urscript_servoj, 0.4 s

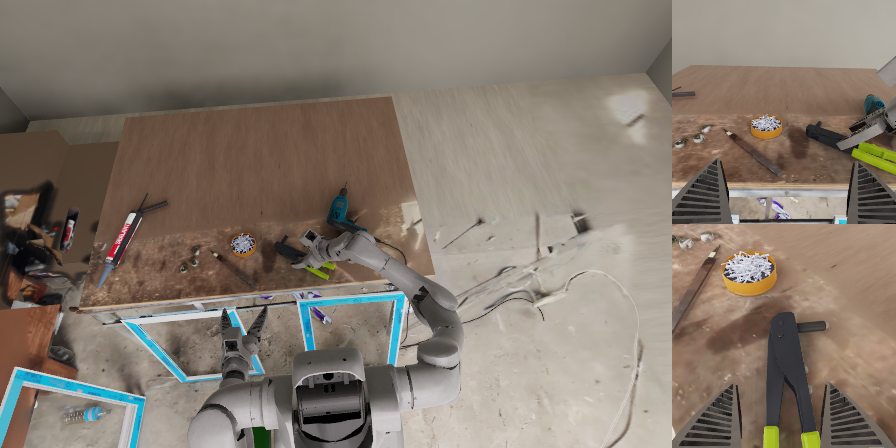R joints -9 -25 -52 -95 43 -63 6, 584 81 49, 37 51 -78, 80 -60 -1, 81. L joints 126 -16 -6 -163 5 18 -19, 335 252 189, 92 -2 -39, -2 -100 1, 119. Camera -148 -10 1418, 53 -4 -85, -10 -100 -2
servoj([-0.1485, -0.4416, -0.9101, -1.6640, 0.7474, -1.1047, 0.1116]) # right
rq_move(83) # right
servoj([2.2010, -0.2870, -0.1010, -2.8368, 0.0956, 0.3086, -0.3357]) # left
rq_move(1) # left

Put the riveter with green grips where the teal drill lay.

servoj([-0.0862, -0.3827, -0.9905, -1.4978, 0.6949, -1.0210, 0.1822]) # right
rq_move(86) # right
rq_move(2) # left
